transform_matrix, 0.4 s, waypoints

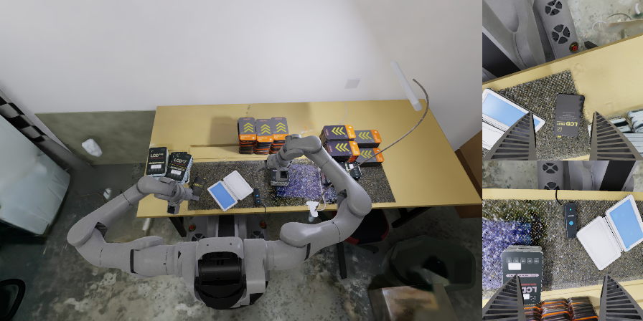R 487 -235 203, 22 16 -96, 0 99 17, 119. L 398 185 121, 32 -12 -94, 30 95 -1, 86. Camera -170 -43 1379, 53 -3 -85, -5 -100 1
right matrix: -0.975 -0.001 0.223 0.487 0.037 0.986 0.163 -0.235 -0.220 0.167 -0.961 0.203; gripper: 0.119
left matrix: -0.898 0.298 0.324 0.398 0.275 0.955 -0.115 0.185 -0.344 -0.015 -0.939 0.121; gripper: 0.086

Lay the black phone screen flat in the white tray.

right matrix: -0.937 -0.288 0.198 0.506 -0.282 0.958 0.058 -0.232 -0.206 -0.001 -0.978 0.195
left matrix: -0.854 0.387 0.347 0.442 0.359 0.922 -0.144 0.184 -0.376 0.002 -0.927 0.050
